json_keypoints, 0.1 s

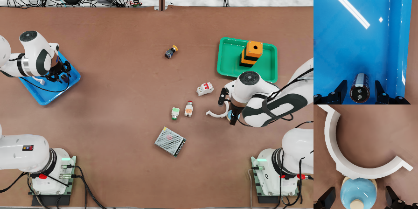R 242 -373 11, -7 -16 -99, 94 -34 -1, 89. L 449 547 35, -1 0 -100, 69 -73 0, 52. Camera -92 23 1037, 36 1 -93, 1 -100 -1
{"right": {"points": [249.8, -354.0, 129.1, 190.3, -354.6, 11.4, 293.3, -391.6, 10.4]}, "left": {"points": [449.4, 547.1, 154.7, 473.5, 520.8, 34.6, 423.7, 573.1, 34.9]}}

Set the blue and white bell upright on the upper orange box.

{"right": {"points": [246.6, -352.8, 130.0, 207.1, -360.7, 11.8, 272.4, -383.6, 11.8]}, "left": {"points": [450.2, 547.2, 175.1, 478.2, 517.0, 55.0, 421.1, 577.2, 55.2]}}
